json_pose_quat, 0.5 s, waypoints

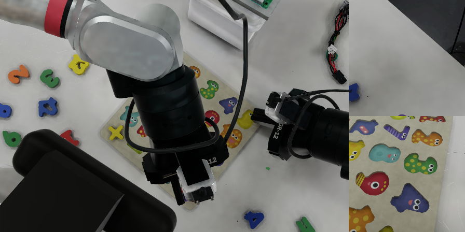R 354 -102 30, -11 81 -58, 99 13 0, 0. L 175 -62 145, -51 -61 -61, -78 62 2, 37. Camera 148 -45 826, 15 10 -98, 54 -84 0
{"right": {"position": [0.354, -0.102, 0.030], "rotation": [0.345, -0.584, -0.670, -0.303], "gripper": 0.000}, "left": {"position": [0.175, -0.062, 0.145], "rotation": [0.403, 0.393, -0.806, 0.182], "gripper": 0.037}}

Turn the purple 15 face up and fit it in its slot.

{"right": {"position": [0.354, -0.102, 0.031], "rotation": [0.344, -0.584, -0.670, -0.303]}, "left": {"position": [0.191, -0.065, 0.060], "rotation": [0.145, -0.039, -0.979, 0.140], "gripper": 0.026}}
